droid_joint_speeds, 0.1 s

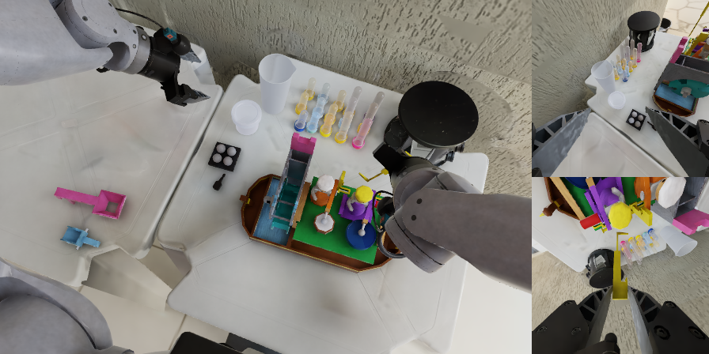R joints 40 -53 -55 -129 -15 31 39, 443 -123 316, 69 5 -72, 25 92 31, 21. L joints -46 -39 82 -90 -83 -1 -30, 499 299 289, 45 -42 -79, -81 -56 -16, 82. Camera 100 12 897, 37 13 -92, 34 -94 0

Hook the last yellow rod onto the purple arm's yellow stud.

[0.10, -0.09, -0.03, -0.07, -0.05, -0.11, 0.01, 1.00, 0.00, 0.00, 0.00, 0.00, 0.00, 0.00, 0.00, 0.00]
